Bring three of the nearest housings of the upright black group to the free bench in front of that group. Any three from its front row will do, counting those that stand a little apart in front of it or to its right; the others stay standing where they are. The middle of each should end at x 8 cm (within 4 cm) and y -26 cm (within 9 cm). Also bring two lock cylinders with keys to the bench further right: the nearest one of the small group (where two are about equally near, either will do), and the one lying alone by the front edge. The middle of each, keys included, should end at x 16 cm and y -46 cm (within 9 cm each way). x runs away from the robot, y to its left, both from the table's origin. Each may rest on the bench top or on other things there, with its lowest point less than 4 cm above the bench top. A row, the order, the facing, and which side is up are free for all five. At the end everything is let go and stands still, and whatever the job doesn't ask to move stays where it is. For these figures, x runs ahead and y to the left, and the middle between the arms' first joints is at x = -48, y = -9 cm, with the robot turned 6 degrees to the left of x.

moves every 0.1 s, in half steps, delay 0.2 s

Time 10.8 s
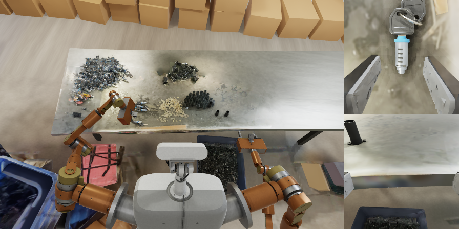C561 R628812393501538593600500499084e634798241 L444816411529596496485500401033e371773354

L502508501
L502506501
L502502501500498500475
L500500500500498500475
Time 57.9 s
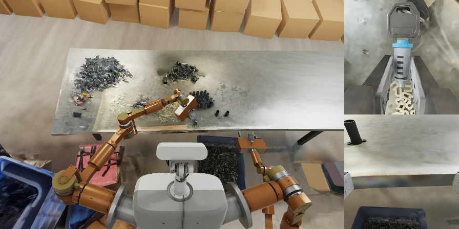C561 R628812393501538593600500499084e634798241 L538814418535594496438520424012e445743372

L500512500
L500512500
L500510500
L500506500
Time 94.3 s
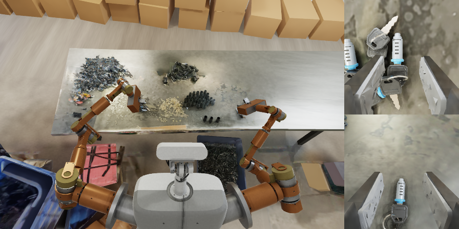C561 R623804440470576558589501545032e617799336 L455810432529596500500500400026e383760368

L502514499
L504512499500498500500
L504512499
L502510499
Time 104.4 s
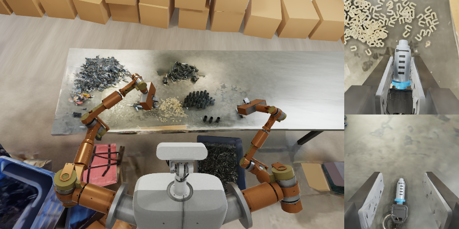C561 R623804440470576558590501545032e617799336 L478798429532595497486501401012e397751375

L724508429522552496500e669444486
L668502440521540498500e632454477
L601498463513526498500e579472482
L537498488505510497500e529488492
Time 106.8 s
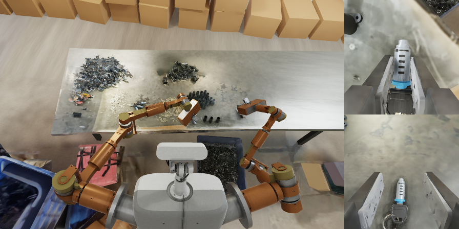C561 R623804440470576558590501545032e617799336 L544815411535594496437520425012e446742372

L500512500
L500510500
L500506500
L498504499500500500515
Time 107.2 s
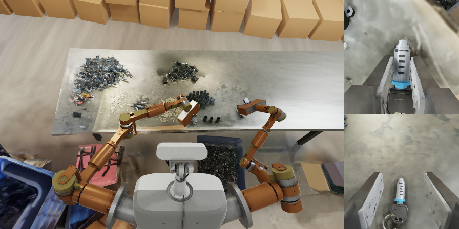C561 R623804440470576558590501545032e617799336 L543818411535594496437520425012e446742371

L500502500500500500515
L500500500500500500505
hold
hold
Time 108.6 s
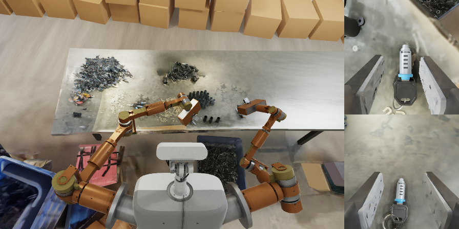C561 R623804440470576558590501545032e617799336 L544813411535594495437520425035e446739373

L500486500
hold
hold
hold
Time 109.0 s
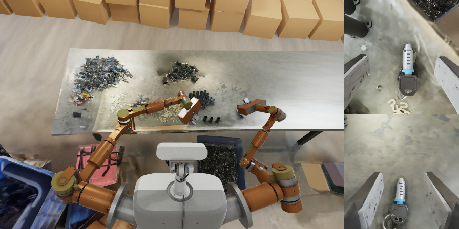C561 R623804440470576558590501545032e617799336 L544809411535594495437520425051e445736374

L493502502e493502502
L470504510496496499500e470506510
L439508521492492498500e438510519
L407512531489488495500e405516524
L381510533485484493500e379520522
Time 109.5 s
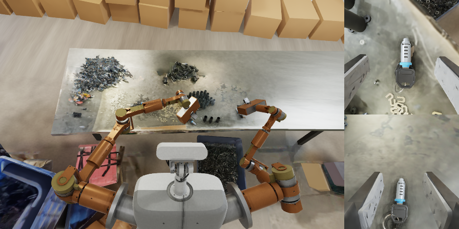C561 R623804440470576558590501545032e617799336 L540809412535593494438519424051e439737375

L354510534483480493500e353520517
L335506528486480492500e333518506
L316502522486478492500e319512492
L310496508486478492500e316506474
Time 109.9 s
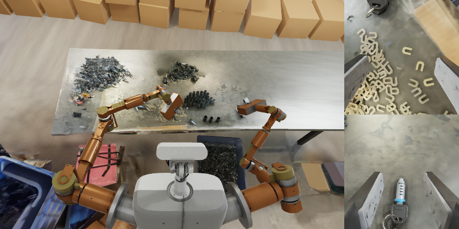C561 R623804440470576558590501545032e617799336 L513811418541591489448513415051e413740379

L299488496487476494500e311498456
L300482478489478495500e314492438
L308476465491480495500e324482424
L320470452492480498500e340472414
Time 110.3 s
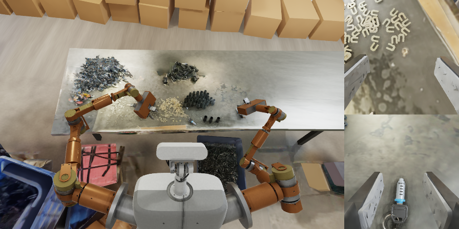C561 R623804440470576558590501545032e617799336 L478809419548587487462508408051e379742375

L336468449494480500500e358466409
L356468444496484501500e381462410
L382470442496488501500e404462415
L404474452497488503500e428466428
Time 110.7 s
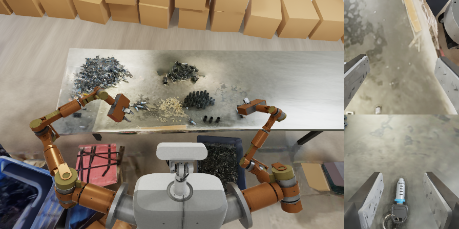C561 R623804440470576558590501545032e617799336 L441803409551585489475503403051e345737357

L432480463497492503500e450472445
L463488478e472482469
L488496492e489494486
hold
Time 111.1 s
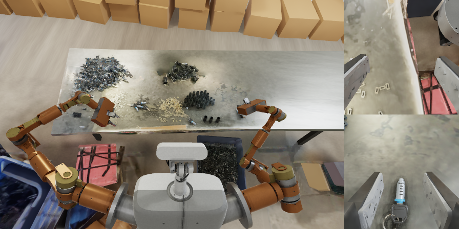C561 R623804440470576558590501545032e617799336 L419797398551586491483500401051e328729342

hold
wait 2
R469500491501494498500e492506491
R387504466501480496500e474516469
R295508430499466498500e453526446
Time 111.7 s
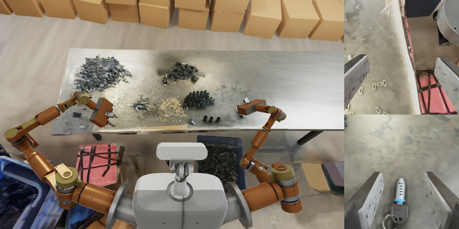C561 R622804440470576558589500545032e616800334 L418797398551586491484499401051e327729341

R239508388498454499500e442530430
R235500360499452502500e441528424
R273496357499458504500e450522431
R358496397499472502500e468512455
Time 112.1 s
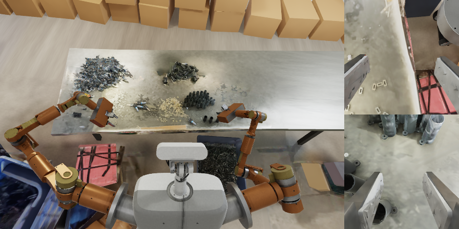C561 R586804426460577550577499564032e609804326 L419797398551586491484499401051e327729341

R446500459500488500500e489504482
R493500494
hold
hold
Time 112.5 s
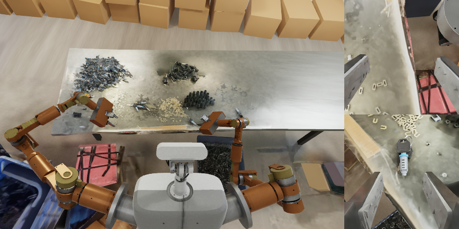C561 R551804404448576539561501579032e601807316 L419797398551586491484499401051e327729341

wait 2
R497510503
R493520508500498500500
R491524510
R489522509500496500500
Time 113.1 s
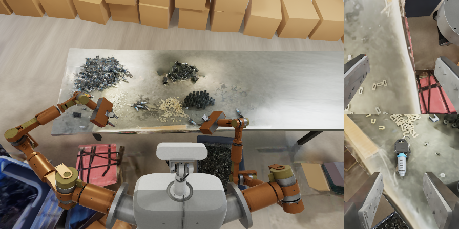C561 R552804405448576540561500579032e601807316 L419797398551586491484499401051e327729341

R489522509
R489522509
R487520509500498500500
R487520509
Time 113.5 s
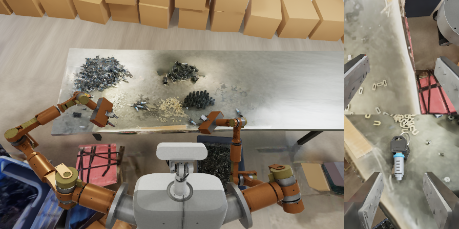C561 R550809408448576539560500580032e602807315 L419797398551586491484499401051e327729341

R488520511
R488520511
R485520508
R485522508
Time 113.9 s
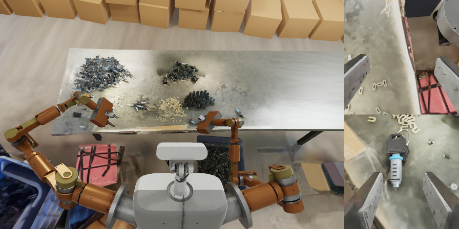C561 R548814410448576539559500580032e601807315 L419797398551586491484499401051e327729341

R489516507
R493510504
R495506503
R498506501
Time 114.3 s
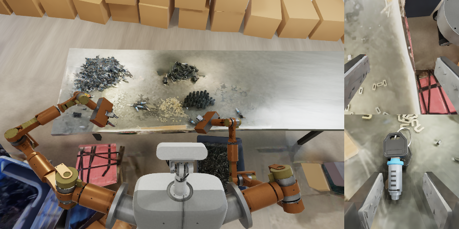C561 R545818412448576538559500580032e600807314 L419797398551586491484499401051e327729341

R499504502500498500476
R500500500500498500476
R500500500500500500493
R500500500500500500495
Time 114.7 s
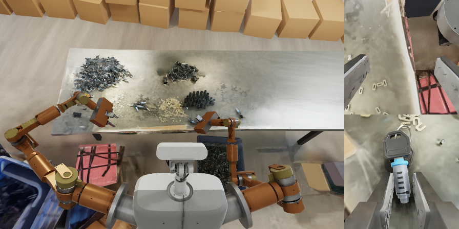C561 R545819412448576538559500581013e600807314 L419797398551586491484499401051e327729341

hold
hold
R500478500
R500456500
R499450502
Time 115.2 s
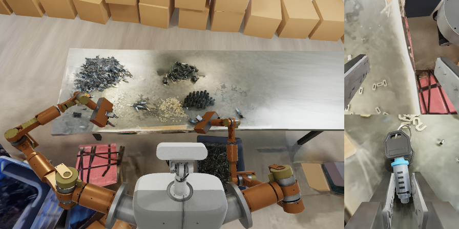C561 R545818412448577538559500581012e600807315 L419797398551586491484499401051e327729341

R499450502
R499452502
R499452502
R500454500
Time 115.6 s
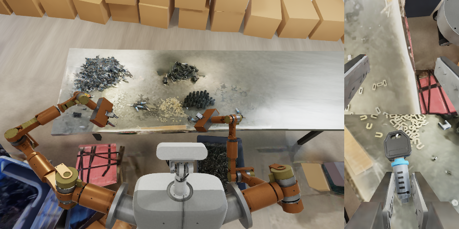C561 R544808411447576537558501582012e598805320 L419797398551586491484499401051e327729341

R499452502
R499472502
R499492502
hold
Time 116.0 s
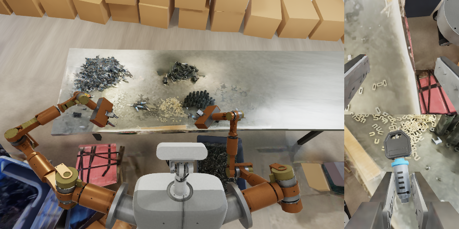C561 R543799411447576537558501582012e596803325 L419797398551586491484499401051e327729341

hold
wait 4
R576512533498518499490e538504505
R747528597496556501490e626508513
R704522578498546499504e603506510
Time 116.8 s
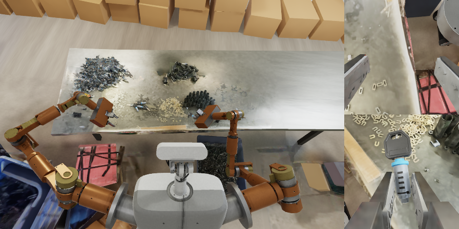C561 R546799413448576538560501580012e599802326 L419797398551586491484499401051e327729341

R739502567501550496500e617496506
R752488559504552499490e626492504
R649490532503528497490e571494500
R520498502500502500504
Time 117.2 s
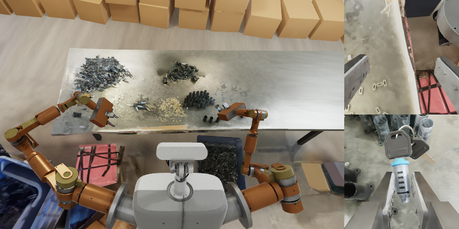C561 R586802427461577551582503557012e618803328 L419797398551586491484499401051e327729341

hold
R500500500500500500490
hold
R500500500500500500504
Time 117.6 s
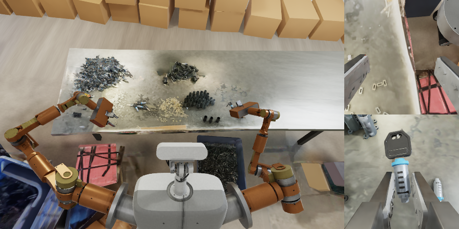C561 R609801432471577558590500544012e628802328 L419797398551586491484499401051e327729341

hold
R500502500500500500490
R500522500
R500542500500500500504
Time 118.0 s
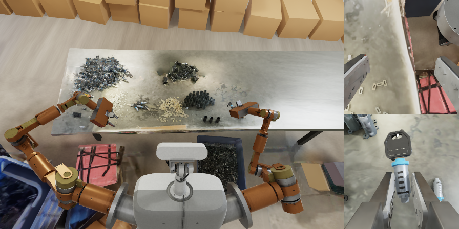C561 R609801432471577558590500544012e628802328 L419797398551586491484499401051e327729341

R499550498
R499552498
R501550498500500500490
R501552498
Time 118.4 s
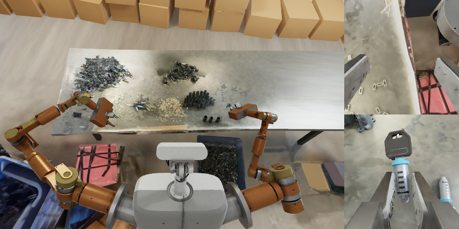C561 R608807433471576559590500544012e628804324 L419797398551586491484499401051e327729341

R500534500500500500504
R500518500
R500510500
R500506500
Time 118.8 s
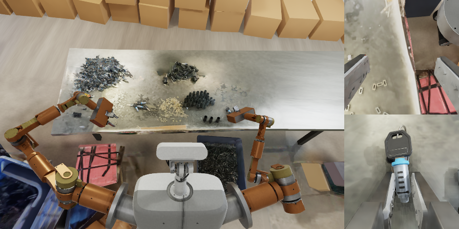C561 R608817432471576558590501544012e627806318 L419797398551586491484499401051e327729341

R500502500500500500520
R500500500500500500520
R500500500500500500507
R500500500
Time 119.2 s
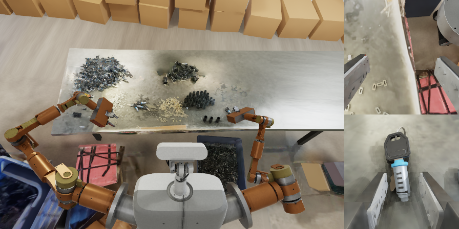C561 R609818433471576558590500544028e627806318 L419797398551586491484499401051e327729341

hold
R500502500
R498478499
R500454500
R502446501
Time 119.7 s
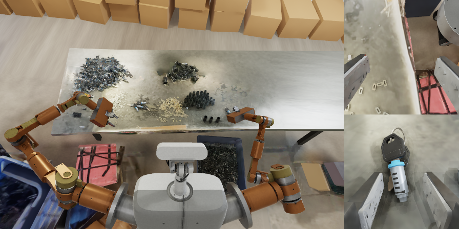C561 R608818432471576558590500544032e627806318 L419797398551586491484499401051e327729341

R500448500
R499452502500500500519
R499462502500500500519
R499464502500500500523
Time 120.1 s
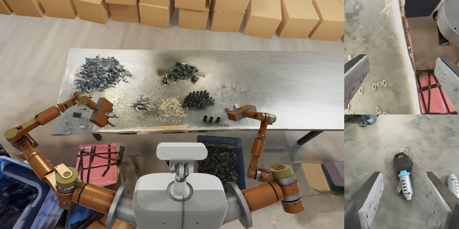C561 R607808432470576557589501545039e627804323 L419797398551586491484499401051e327729341

R502464501500500500519
R502478501
R499494502
hold
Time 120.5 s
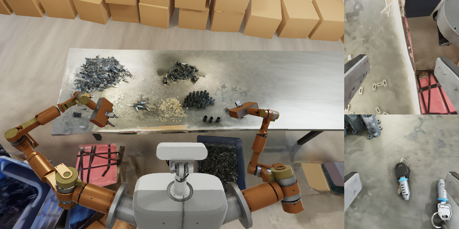C561 R607800432470576557589501545070e627802328 L419797398551586491484499401051e327729341

Re511500499
Re511500499
hold
hold
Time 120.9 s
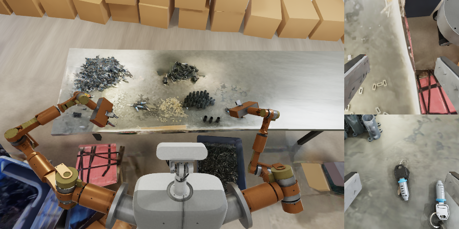C561 R607799432470576558589501545070e628802329 L419797398551586491484499401051e327729341

hold
hold
hold
hold
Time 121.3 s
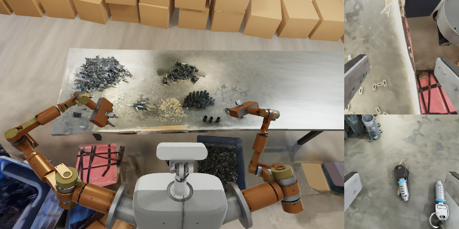C561 R607799432470576558589501545070e628802329 L419797398551586491484499401051e327729341

hold
hold
hold
hold
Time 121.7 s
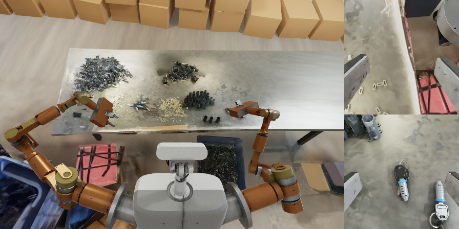C561 R607799432470576558589501545070e628802329 L419797398551586491484499401051e327729341

done
